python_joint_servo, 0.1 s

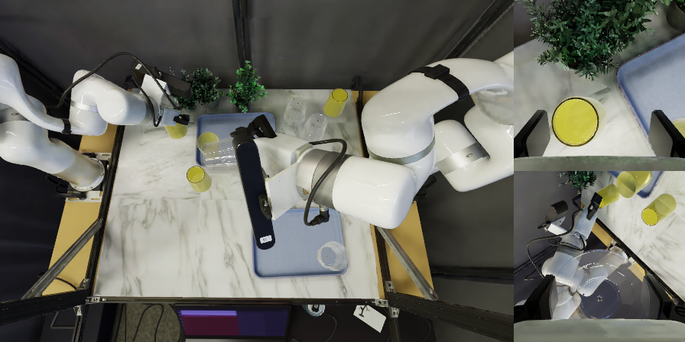R joints 26 -17 -57 -56 56 23, -83 -25 405, 45 67 -59, -68 -18 -71, 82. L joints 18 -25 -19 46 34 -84, 174 218 137, 48 -14 -87, -40 -91 -7, 89. Camera -282 -56 872, 33 0 -94, 1 -100 0
right.servo_j([0.459, -0.305, -0.998, -0.980, 0.977, 0.397])
right.gripper.move(0.082)
left.servo_j([0.322, -0.438, -0.335, 0.799, 0.592, -1.459])
left.gripper.move(0.089)

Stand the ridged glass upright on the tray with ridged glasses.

right.gripper.move(0.046)
left.servo_j([0.433, -0.432, -0.294, 0.707, 0.537, -1.492])
